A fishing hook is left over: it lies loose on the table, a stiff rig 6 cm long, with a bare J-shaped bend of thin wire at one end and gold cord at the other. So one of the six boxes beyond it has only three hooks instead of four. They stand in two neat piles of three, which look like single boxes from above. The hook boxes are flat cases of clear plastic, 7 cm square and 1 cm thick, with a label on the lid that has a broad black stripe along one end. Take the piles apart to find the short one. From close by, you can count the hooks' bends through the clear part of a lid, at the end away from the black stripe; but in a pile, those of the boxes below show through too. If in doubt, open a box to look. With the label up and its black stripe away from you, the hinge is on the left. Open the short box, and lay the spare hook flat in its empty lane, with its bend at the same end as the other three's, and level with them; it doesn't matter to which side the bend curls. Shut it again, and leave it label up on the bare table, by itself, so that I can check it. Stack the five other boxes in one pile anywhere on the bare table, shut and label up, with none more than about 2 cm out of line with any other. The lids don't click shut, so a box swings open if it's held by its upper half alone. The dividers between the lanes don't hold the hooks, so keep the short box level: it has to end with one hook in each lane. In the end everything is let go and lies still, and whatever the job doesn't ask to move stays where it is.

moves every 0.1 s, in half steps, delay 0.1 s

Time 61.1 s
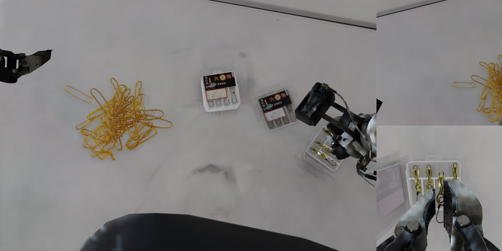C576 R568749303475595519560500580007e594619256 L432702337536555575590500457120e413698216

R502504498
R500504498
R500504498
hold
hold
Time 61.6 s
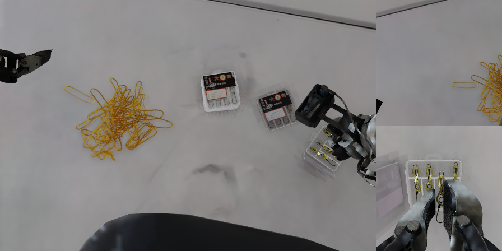C576 R569750303475595518559500581007e593621256 L432702337536555575590500457120e413698216

R502522498
R502544498
R500542496
R498528498
R498512502500502500514
R500504500500502500507
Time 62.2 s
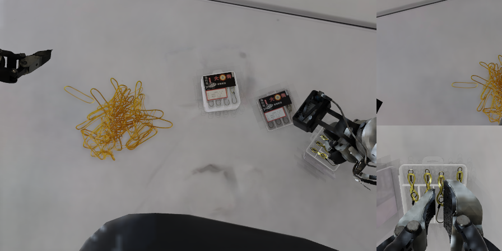C576 R569757302475595518559500581009e593625258 L432702337536555575590500457120e413698216

hold
hold
hold
hold
R500482502
R500462502
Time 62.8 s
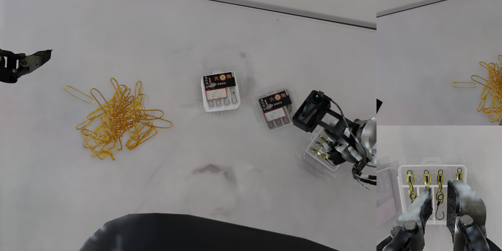C576 R569757302475595518559500581014e593623257 L432702337536555575590500457120e413698216

R508440499498500496507
R515430493495500494507e522444472
R502430474497500494523e527440463
R484434457500500496519
R477458464500498500523
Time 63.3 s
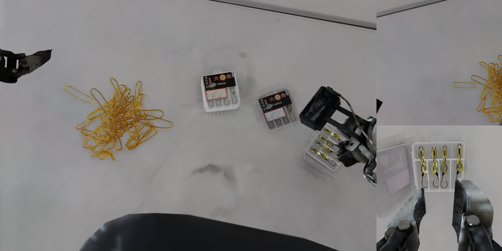C576 R569742297480597515559500581036e596613252 L432702337536555575590500457120e413698216

R488480481500500500514
R495494486500500500508
R493494489
R493494489
R493494489
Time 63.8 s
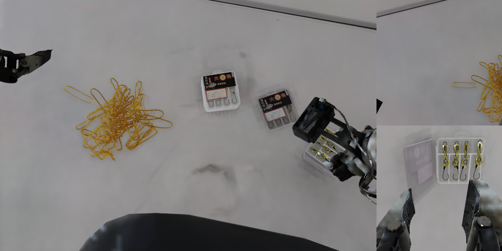C576 R566739293479597515559500581049e597608249 L432702337536555575590500457120e413698216

R495496490
R500498496
hold
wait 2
R488506495
R471514489
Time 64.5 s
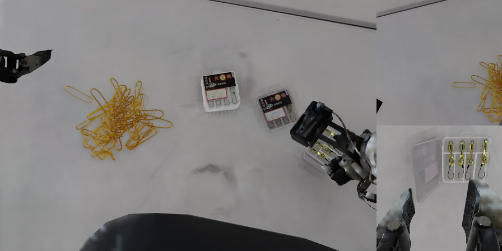C576 R566739292480597516559499580049e597609250 L432702337536555575590500457120e413698216

R471534487
R483550489
R495552494
R498546496
R505526508
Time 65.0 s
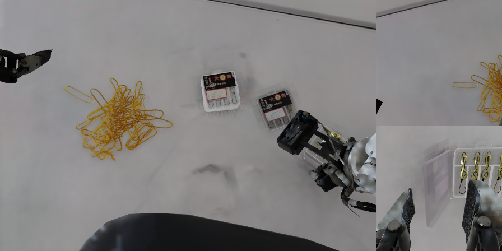C576 R562749290479597516559500581049e596615253 L432702337536555575590500457120e413698216

R509508515
R514494525e512506495
R516490525e513504493
R518490526
R518494526
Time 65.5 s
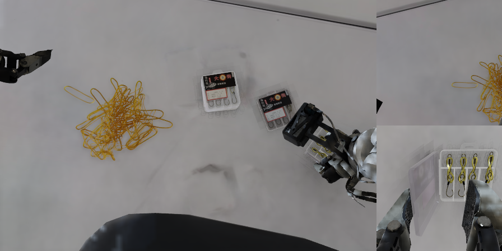C576 R565748295479597515559500581049e597617253 L432702337536555575590500457120e413698216

R519496528
R518500526
R518506524
R520508526
R518512526
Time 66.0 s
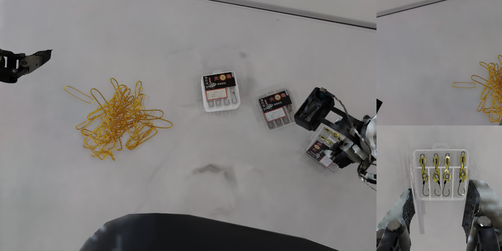C576 R570748301479597515559500581049e597619254 L432702337536555575590500457120e413698216

R516516525
R512520519
R509522515
R505522510
R503520508e504524502
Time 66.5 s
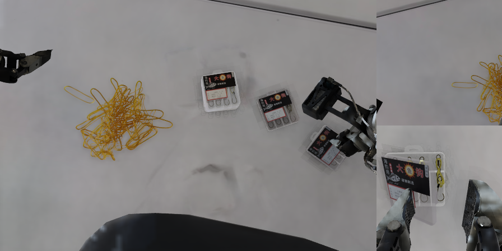C576 R574752306479597516559499580049e596623255 L432702337536555575590500457120e413698216

R500494502e511504493
R498470498
R487454487507498509521
R478452474514498519521
R481460466512500519528
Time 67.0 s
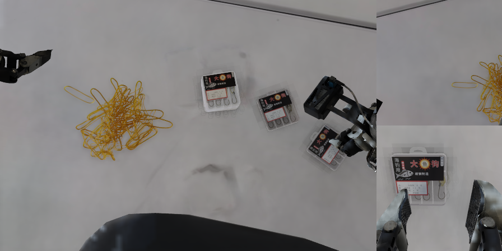C576 R572746304473594520558499581068e600621251 L432702337536555575590500457120e413698216

R481466468512500517517
R488480483507500509510e529496469
R497494492e515502487
R496498502
hold
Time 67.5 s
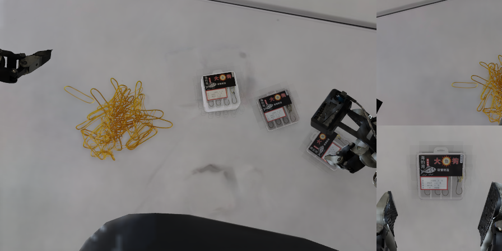C576 R570742300466591525559500581085e607618245 L432702337536555575590500457120e413698216

hold
R485504511502516504500
R474508522507532507500
R456510530507534509500
R445510537507532509500
R456506526505520506500
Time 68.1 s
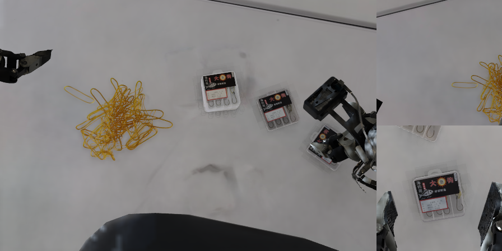C576 R563743308470587538577499564085e607622246 L432702337536555575590500457120e413698216

R456506524503518506500
R451504538505524506500e491536515
R451502536506520503500e491536515
R458504528504520504500
R464506525504520504500
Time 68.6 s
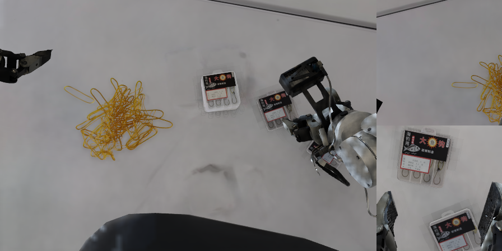C576 R552744316475585547588499548085e604629250 L432702337536555575590500457120e413698216

R468504523504516504500
R476504518504512504500
R483502514504510502500
R487504511502512502500
R487506509502512502500
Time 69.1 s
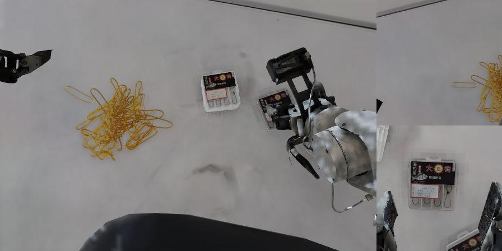C576 R547744321480582553593500537085e601634253 L432702337536555575590500457120e413698216

R487506509504512502500
R489508507504512502500
R489508507502512502500
R489508507502510502500
R492504505
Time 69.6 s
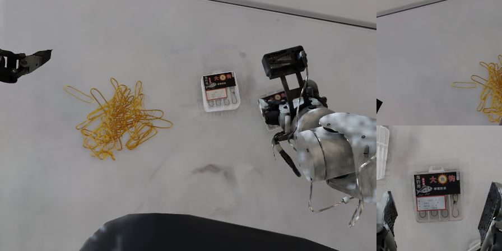C576 R544745323484580558596500527085e599637254 L432702337536555575590500457120e413698216

hold
hold
hold
R500522504500492500500
R499542506500482500500
R504556500500486498500
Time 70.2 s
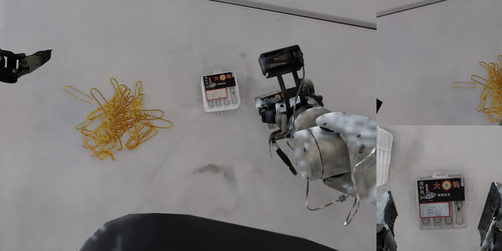C576 R543749324480580557595500532085e598640255 L432702337536555575590500457120e413698216

R506556497
R502542496
R500528496
R500514498500500500475
R498506498498500500475
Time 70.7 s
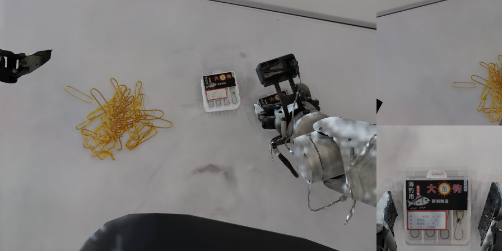C576 R544758324480580557594500534076e595646256 L432702337536555575590500457120e413698216

R498500500500500500484
R498500498500500500490e506506495
R500502496500500500490
R500502496498500500490
R500474498
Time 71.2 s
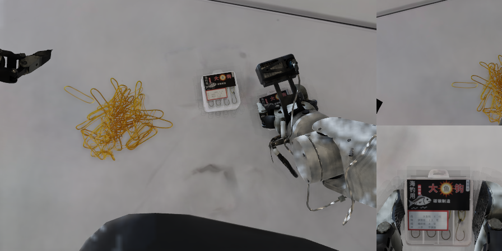C576 R544758324480580557594499534070e596645255 L432702337536555575590500457120e413698216

R500444498
R501424506
R501422508
R501452508e521480486
R501480508e513500489
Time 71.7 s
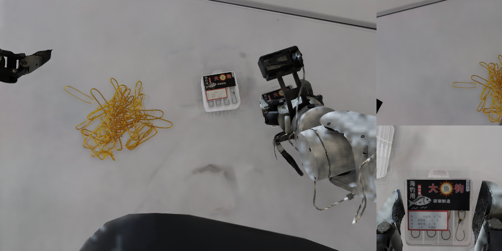C576 R544745324480580556594499534070e599638254 L432702337536555575590500457120e413698216

hold
hold
hold
hold
hold
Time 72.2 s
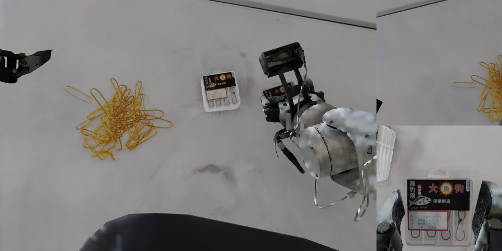C576 R544744324480580556594500534070e600638253 L432702337536555575590500457120e413698216

hold
R478498506500502500490
R457498512500506500490
R435498518500508502490
R430500520500510500490
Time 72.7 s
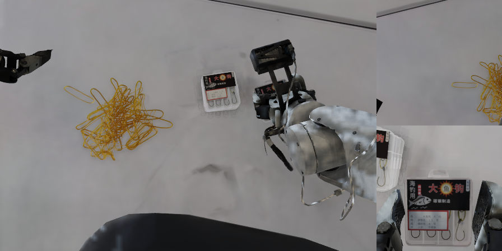C576 R537744326483580557595499530070e596640256 L432702337536555575590500457120e413698216

R431500518500508500490
R435498518500508502490e461532517
R447500517500508500490e465530513
R453500512500506502490
R461500509500504502490
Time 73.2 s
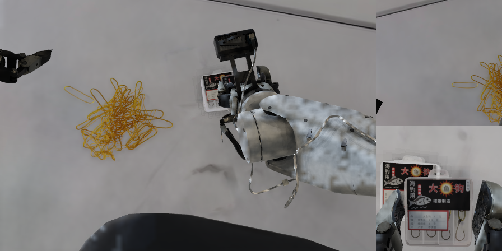C576 R522744329487580558597499523070e586646261 L432702337536555575590500457120e413698216

R473500508500504500490
R479504508
R483506508500504500490
R486508505
R486506503
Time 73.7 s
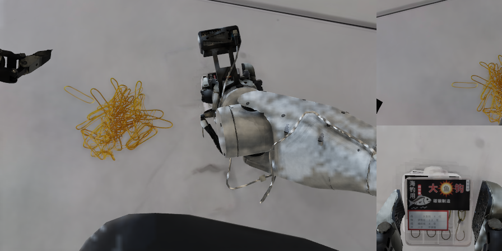C576 R517745331489581558598499520070e581649263 L432702337536555575590500457120e413698216

R490504505
R494508505
R498512502
R498510500
R500504500500502500516e492494505
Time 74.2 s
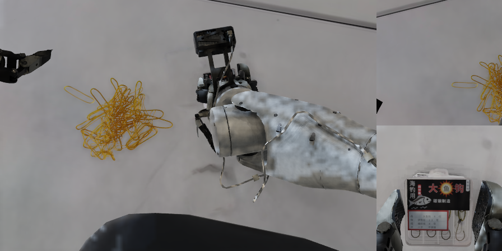C576 R516747331489581558598499519070e579650263 L432702337536555575590500457120e413698216

R500502502502500500516e492492505
R500498504502498500512
R500498504
R500496504
R500496504
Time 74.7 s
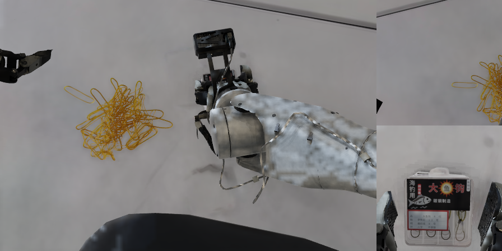C576 R516747331489580558598499519084e578649263 L432702337536555575590500457120e413698216

hold
hold
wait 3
R500474498
R500448498
R503420488
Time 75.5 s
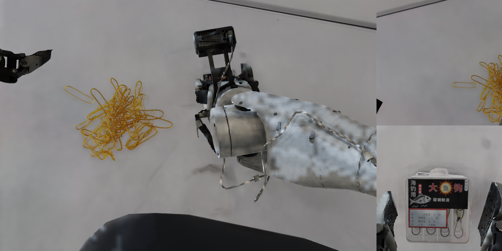C576 R516743331489580558598499519084e580646263 L432702337536555575590500457120e413698216

R506404473
R504412472
R502426476
R501462486
R500486496
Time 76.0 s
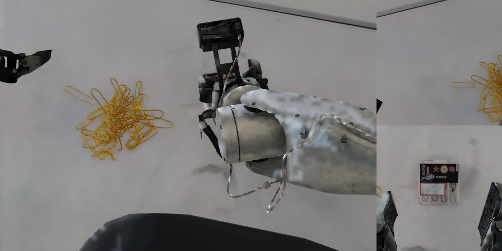C576 R517724326489580559598500520084e587636262 L432702337536555575590500457120e413698216

hold
hold
hold
hold
hold
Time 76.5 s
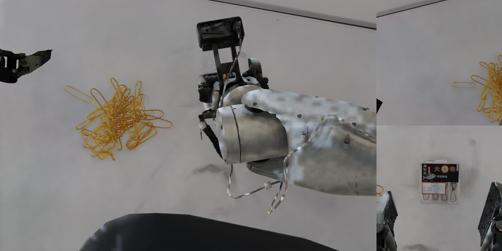C576 R517724326489580559598500520084e587635261 L432702337536555575590500457120e413698216

hold
hold
hold
hold
hold
